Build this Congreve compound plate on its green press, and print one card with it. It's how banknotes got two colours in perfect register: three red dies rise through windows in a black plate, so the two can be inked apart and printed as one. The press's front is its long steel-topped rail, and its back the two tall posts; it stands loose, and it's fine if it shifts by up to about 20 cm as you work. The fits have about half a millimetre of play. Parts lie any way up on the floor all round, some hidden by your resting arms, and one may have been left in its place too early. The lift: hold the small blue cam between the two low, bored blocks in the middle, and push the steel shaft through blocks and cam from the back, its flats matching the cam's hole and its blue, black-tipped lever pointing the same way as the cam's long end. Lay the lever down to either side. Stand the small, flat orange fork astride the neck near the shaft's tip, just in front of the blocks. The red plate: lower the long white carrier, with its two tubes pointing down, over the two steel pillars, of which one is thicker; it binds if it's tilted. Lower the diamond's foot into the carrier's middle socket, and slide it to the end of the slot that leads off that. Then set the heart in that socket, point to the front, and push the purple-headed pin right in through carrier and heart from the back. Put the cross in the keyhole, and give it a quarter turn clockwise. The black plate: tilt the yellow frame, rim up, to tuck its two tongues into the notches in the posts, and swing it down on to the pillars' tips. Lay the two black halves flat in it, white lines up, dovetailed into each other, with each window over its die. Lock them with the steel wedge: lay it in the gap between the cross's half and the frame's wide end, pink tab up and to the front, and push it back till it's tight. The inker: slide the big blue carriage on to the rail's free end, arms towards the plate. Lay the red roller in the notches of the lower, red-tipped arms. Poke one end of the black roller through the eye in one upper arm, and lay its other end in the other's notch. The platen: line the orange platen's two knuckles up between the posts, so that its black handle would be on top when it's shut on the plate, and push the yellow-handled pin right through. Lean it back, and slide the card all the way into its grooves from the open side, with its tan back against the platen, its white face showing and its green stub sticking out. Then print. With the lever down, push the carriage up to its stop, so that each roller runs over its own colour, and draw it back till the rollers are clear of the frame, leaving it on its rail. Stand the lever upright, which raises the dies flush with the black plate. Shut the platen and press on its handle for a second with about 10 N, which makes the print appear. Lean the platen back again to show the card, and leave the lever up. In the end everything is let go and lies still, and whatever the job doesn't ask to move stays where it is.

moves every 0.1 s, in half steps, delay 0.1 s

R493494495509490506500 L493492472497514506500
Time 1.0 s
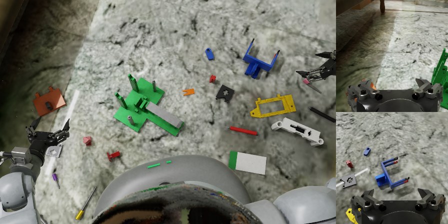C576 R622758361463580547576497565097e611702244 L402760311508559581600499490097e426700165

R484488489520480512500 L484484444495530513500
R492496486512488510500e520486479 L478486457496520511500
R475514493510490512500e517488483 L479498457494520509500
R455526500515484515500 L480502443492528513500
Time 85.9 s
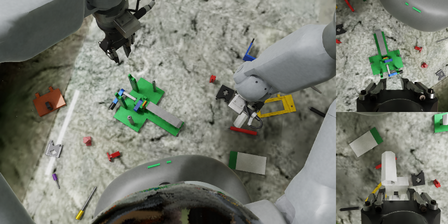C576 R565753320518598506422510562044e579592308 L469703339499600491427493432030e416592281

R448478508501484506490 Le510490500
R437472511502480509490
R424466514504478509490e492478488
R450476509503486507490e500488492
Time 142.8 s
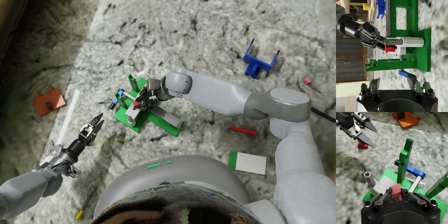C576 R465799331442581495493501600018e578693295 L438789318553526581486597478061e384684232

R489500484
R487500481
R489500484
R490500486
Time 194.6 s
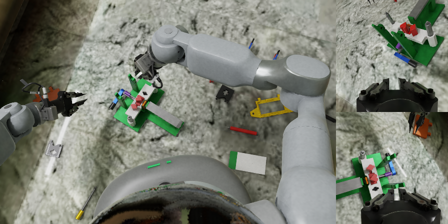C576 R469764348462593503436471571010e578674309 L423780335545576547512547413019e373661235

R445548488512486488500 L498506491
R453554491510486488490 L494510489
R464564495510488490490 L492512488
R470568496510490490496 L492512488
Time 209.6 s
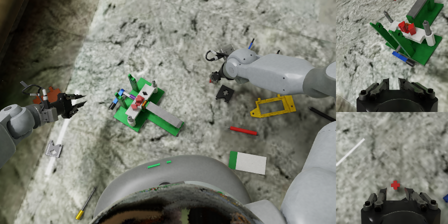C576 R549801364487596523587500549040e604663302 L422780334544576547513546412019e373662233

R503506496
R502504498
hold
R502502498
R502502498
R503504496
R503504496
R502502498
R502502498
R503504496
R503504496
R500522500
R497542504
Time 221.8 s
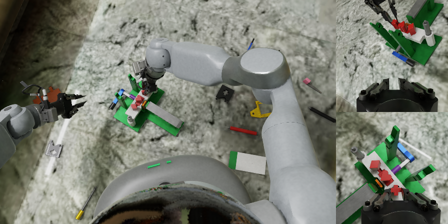C576 R475794344475596491470501595022e560672313 L422780334544576547513546412019e373662233

R500500500502532502490e529524485
R502498500500532502490
R502500500500530500490
R500500502500530500490
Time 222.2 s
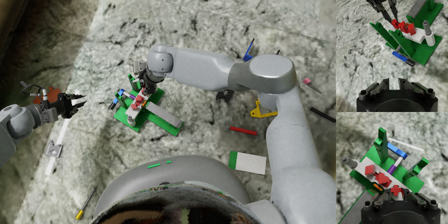C576 R475794345473596498492500600023e565675311 L422780334544576547513546412019e373662233

R500500502502530500490
R500500502502530500490
R504500501502526498490
R504500501502526498490
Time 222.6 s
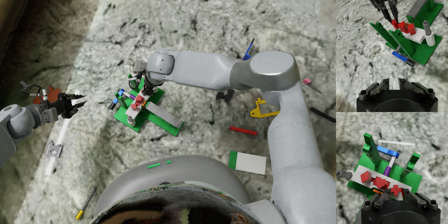C576 R475794345473596503517501599023e565672312 L422780334544576547513546412019e373662233

R502500500502528498490e490474512
R502500500502528498490e490484508
R504500501502528498490
R502500500500528498490
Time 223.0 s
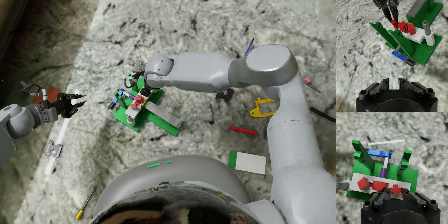C576 R475794345475596510537500593023e564669314 L422780334544576547513546412019e373662233

R502500502500530500490e500504498
R504500503500530500490
R502500500502516498490
hold
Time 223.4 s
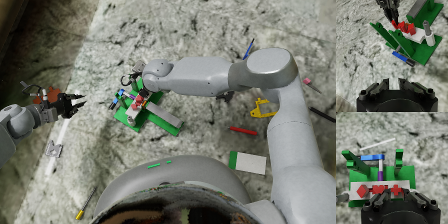C576 R475794345477596515555500583023e564671313 L422780334544576547513546412019e373662233

hold
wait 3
R500500500
R500500500500500500514
R500500500500500500506e492484509
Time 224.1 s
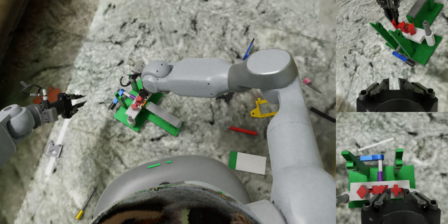C576 R475794345478596515556500583023e564671313 L422780334544576547513546412019e373662233

R500500500500500500505e492482509
hold
R501502496
hold
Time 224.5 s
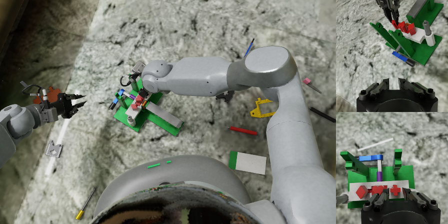C576 R475794345478596516556499583029e563669314 L422780334544576547513546412019e373662233

R501492496
R503484496
R507474495
R509468496e500448520
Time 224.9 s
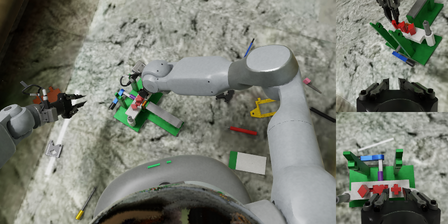C576 R476793345478596516556499583029e564667315 L422780334544576547513546412019e373662233

R507462495e498436524
R513462496
R537472485504494501500
R561474489508492501500e547442509
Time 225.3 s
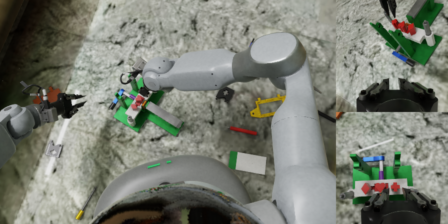C576 R477785344477596516556499583029e566658318 L422780334544576547513546412019e373662233

R579476488510492500500e551432508
R553486490506494499500
R556500486502494498500
R565500492504492499500e533466498
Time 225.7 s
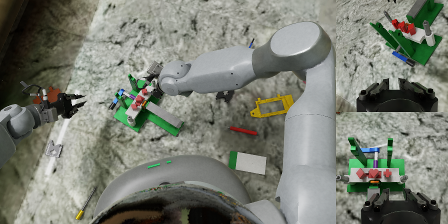C576 R488781343475595521552495585029e574649319 L422780334544576547513546412019e373662233

R581502493505492497500e539460497
R559504491503494496500
R557506488503494496500
R564504494504492499500
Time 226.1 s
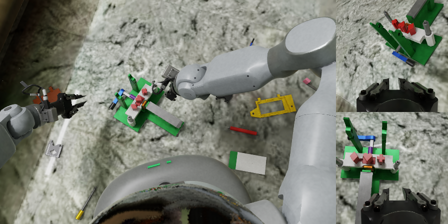C576 R500781342475594522547491588029e581644318 L422780334544576547513546412019e373662233

R581508493503492496500
R560506493501496496500e521478494
R556506494503494496508e517478495
R564508494503490496508
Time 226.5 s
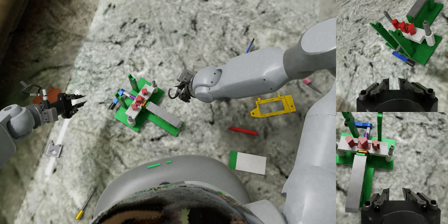C576 R512782341475594524542488590030e587640316 L422780334544576547513546412019e373662233

R581514489501490494506
R558508495501496496500
R556508494501496496513
R562510493501490494513
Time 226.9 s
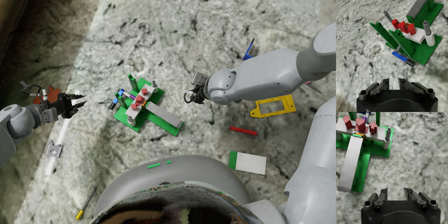C576 R524783340476594524537486592038e592637314 L422780334544576547513546412019e373662233

R581514493501490492509
R556508494501494494500
R556510494499494494513
R562510493499490494513
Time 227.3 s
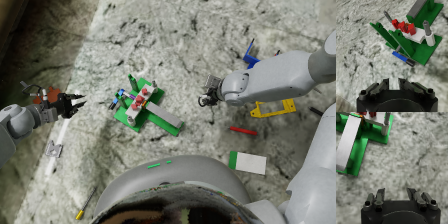C576 R535785339479595524530483594050e597635312 L422780334544576547513546412019e373662233

R580514497500492492509e532496484
R559512499501496494500e525500486
R557512499500496492513
R566514496500490492513
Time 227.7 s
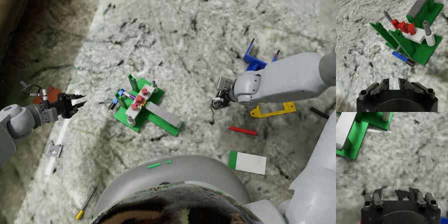C576 R547787339481596522524482596062e601634310 L422780334544576547513546412019e373662233

R580516499500490490509
R559512499500494492500
R555512498498494491513
R563514500498490489513
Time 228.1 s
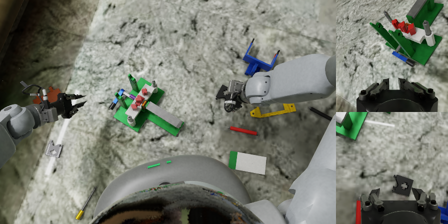C576 R559790338485597521516482597074e603633309 L422780334544576547513546412019e373662233

R580518499498490487509e516502491
R555512498498494491500e516504491
R557514499498496491509
R565518498498492489509
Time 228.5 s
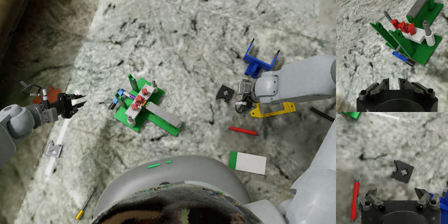C576 R570793337490598518509483598085e604633308 L422780334544576547513546412019e373662233

R580522495497490485507
R556514496496492489500
R553516498496492489500
R563520500494490487500
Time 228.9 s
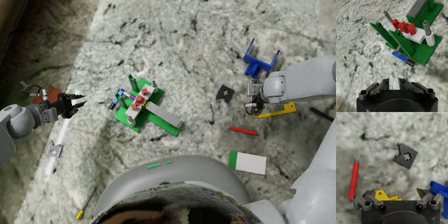C576 R582796337497599516502484599093e604634309 L422780334544576547513546412019e373662233

R576524496495490483500
R553516500498492487500
R551520497494492487500
R559524499493490484500
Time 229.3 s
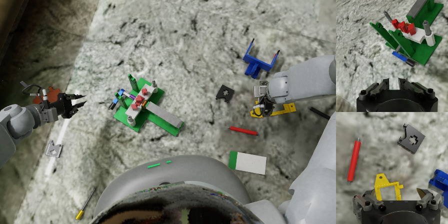C576 R594800336505599513494488599093e601636310 L422780334544576547513546412019e373662233

R561524501493490482500e489526504
R551520499494492487500e494522501
R536520505496494489500
R528518505496494489500
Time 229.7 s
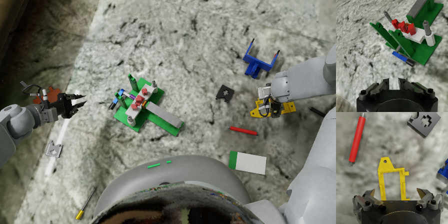C576 R604804335514599508487493599093e599641311 L422780334544576547513546412019e373662233

R522518502496494489500
R520514502498494491500
R516512501498496491500
R516510501497496493500
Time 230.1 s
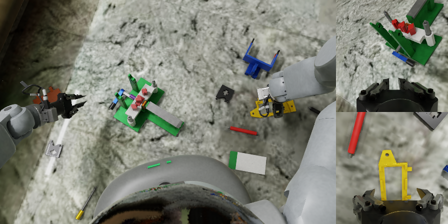C576 R608808336520598507483497599093e595645312 L422780334544576547513546412019e373662233

R512510500497496493500
R514508501497498493500
R512510500497498493500
R510506502
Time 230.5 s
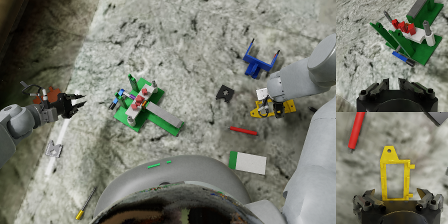C576 R610810336524597505481500598093e593647313 L422780334544576547513546412019e373662233

R506502501
R504500501
hold
hold
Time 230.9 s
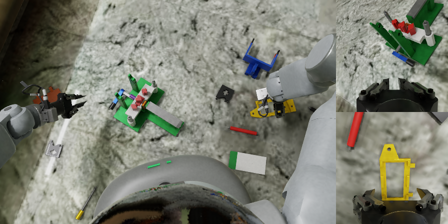C576 R611810336525597505481500598093e592649313 L422780334544576547513546412019e373662233

hold
R508520501
R512538502
R509544504
R506538509
R502522509502498502492
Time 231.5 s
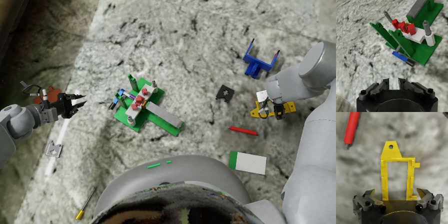C576 R614817335526597504481501598093e591655312 L422780334544576547513546412019e373662233

R499510506500498502492
R499504506500500500493
R497506504
R498506502
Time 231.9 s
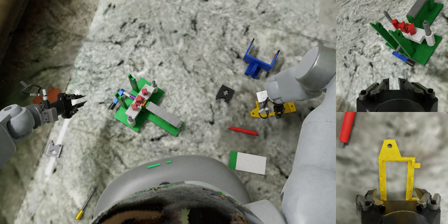C576 R614819336525597504480501598085e590658312 L422780334544576547513546412019e373662233

R498504502
R498502502502500500493
R496502501502500502493
R496502499500500502494
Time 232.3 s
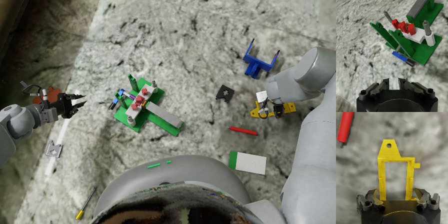C576 R614820337526597505480500598082e590658312 L422780334544576547513546412019e373662233

hold
hold
hold
hold
R498500500500500500460
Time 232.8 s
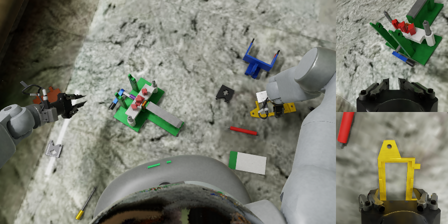C576 R614820336525597505480500598078e590659312 L422780334544576547513546412019e373662233

R500500500500500500460
R500500500500500500460
R500500500500500500460
R500500500500500500460
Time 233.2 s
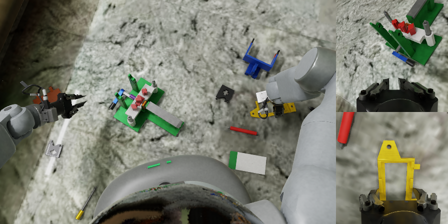C576 R614820336525597505480500598076e590658312 L422780334544576547513546412019e373662233

R500488500
R500474500
R502452500
R504438499
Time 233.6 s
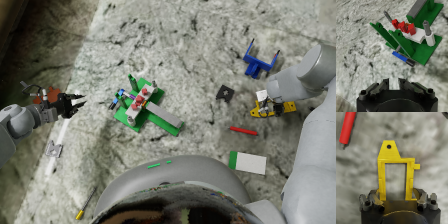C576 R613817337525597505480500598076e591655312 L422780334544576547513546412019e373662233

R505458497
R503486493e517486495
R504500491e513500494
hold
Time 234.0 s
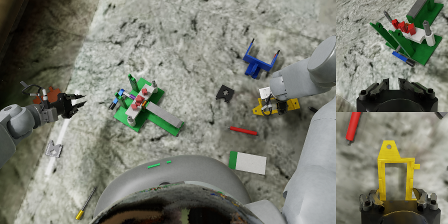C576 R614810337525597505480500598076e594648313 L422780334544576547513546412019e373662233

hold
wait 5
R473464505502494509490 L521462488502494490500
R447428510507486520490 L541424477503488482500
R426418515507486520490 L573414479503490482500
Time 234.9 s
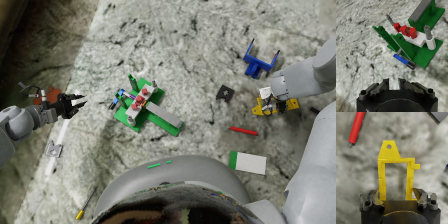C576 R610805338521598507477498597076e596644312 L424776333546574549518546413019e372660231

R420430503503490515490 L602422489501494486500
R405438509502490513490 L617428495501496486517
R404438515504490513490e510448492 L611430503502496488517
R415450510502490511490e508460491 L595444502502496490533e503514496
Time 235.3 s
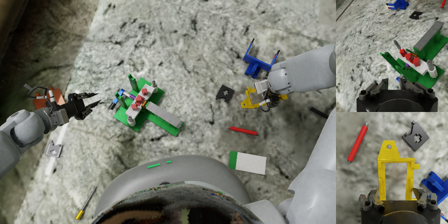C576 R594791341510599512469492595076e599629311 L441762331549570552527544415027e369657226

R425460508502494511490 L583452503502498490524e506518499
R435464510503494507490 L575462502501498492516
R454474508503496505490 L550474503
R451474509501496504490 L555476502501498494522
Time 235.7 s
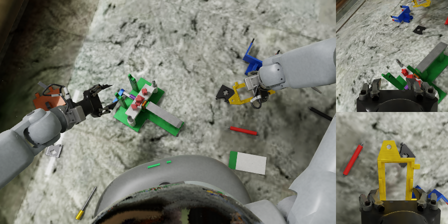C576 R580783343503599514466488593076e599623310 L456753331551567554531544416055e370659226

R445470510501496506490 L560472505501496494521
R430464517503494507490 L579466505501498492515
R451476509503496505490 L553476502
R452476507503496505490e498490498 L550478503499498494518
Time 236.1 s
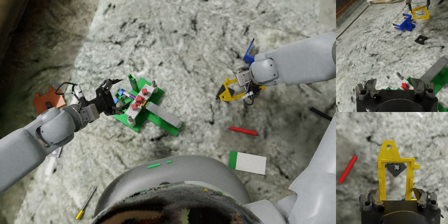C576 R570777345500599515464486592076e597619311 L467748332552565555535543417076e372662230

R445472510503496507490 L560478507499496494518
R430464515502494509490 L578470508501498492513
R451476509501496504490 L554480504e514528511
R450476509503496505490 L552482506501498494500e518532512
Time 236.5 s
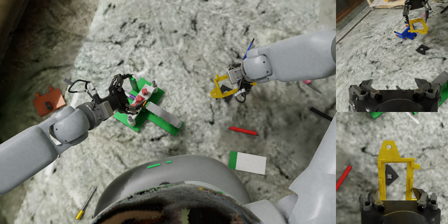C576 R560772347496598517462483591076e597616311 L478744334554563556538542417093e375666234

R443472510503494507490 L561482509500496492500
R428464515505494507490 L577476510500498490500
R449476511503496505490 L549484509
R448476508501494506490 L548494515500496492500
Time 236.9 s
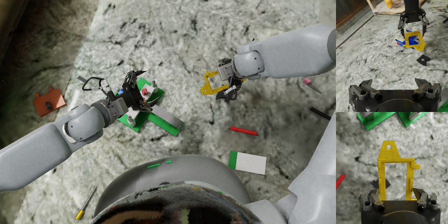C576 R549767349492598519460480589076e594614311 L490741336555560557542540418093e379672238

R443472512503494507490 L558502525500494490500
R428464517504494509490e492492500 L572504526500494488500
R451476509503496505490e498498502 L541504518500494492500
R451476509503494507490 L513502507
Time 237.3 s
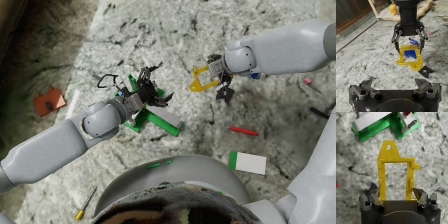C576 R539762351487597520458476588076e592612312 L502740340557556559547537420093e385679243

R443474510505492507490
R437470513504492509490
R449476511505494507490
R460482509505494507490
